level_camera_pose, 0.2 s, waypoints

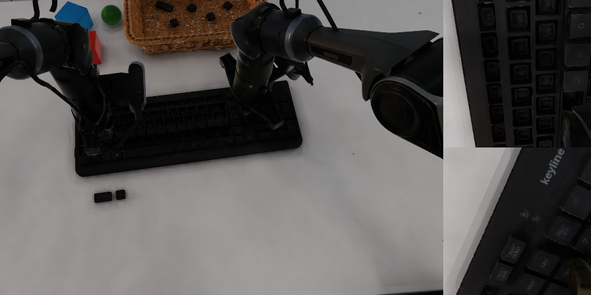R 51 650 394, 0 100 1, 54 1 -84, 3. L -208 627 343, 0 100 -2, 16 -2 -99, 14. Camera 684, 0 90 44, 100 0 0
R513663349500600501554501416003 L448657336500600498516498401014

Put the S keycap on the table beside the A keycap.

R513670349499600501555502416003 L448656336499600498515498401000
